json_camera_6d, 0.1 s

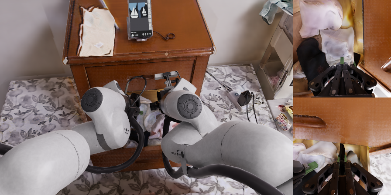R 64 20 1070, -15 -1 99, 97 -20 15, 17. L -29 57 1046, 35 15 93, 26 -96 6, 0. Camera 1123, 0 -60 -80
{"right": {"position": [0.064, 0.020, 1.070], "rotation": [-0.199, -0.979, -0.042, 0.968, -0.203, 0.149], "gripper": 0.017}, "left": {"position": [-0.029, 0.057, 1.046], "rotation": [-0.902, -0.218, 0.373, 0.257, -0.965, 0.057], "gripper": 0.000}}

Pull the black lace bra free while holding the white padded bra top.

{"right": {"position": [0.067, 0.019, 1.051], "rotation": [-0.200, -0.979, -0.040, 0.968, -0.204, 0.148], "gripper": 0.000}, "left": {"position": [-0.035, 0.067, 1.052], "rotation": [-0.900, -0.226, 0.372, 0.272, -0.959, 0.076], "gripper": 0.000}}
